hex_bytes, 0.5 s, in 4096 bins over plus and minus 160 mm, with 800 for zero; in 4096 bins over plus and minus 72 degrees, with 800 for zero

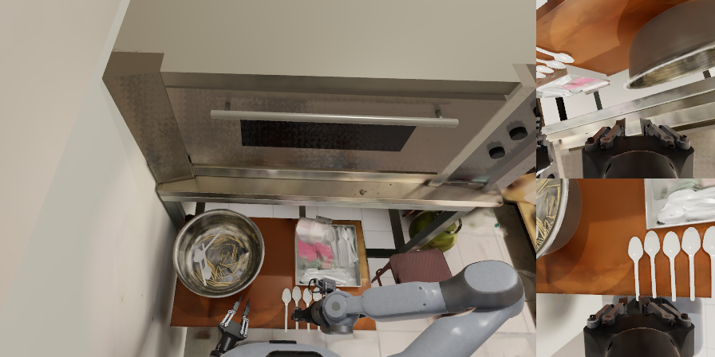R 119 1206 150, -32 95 5, 95 32 -6, 18. L -47 1127 194, 33 22 92, -89 -24 38, 24. Camera 1316, 2 87 50, 100 -2 0

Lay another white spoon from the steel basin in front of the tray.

8107EF7337D67CD807CB6800800800800800800B9D
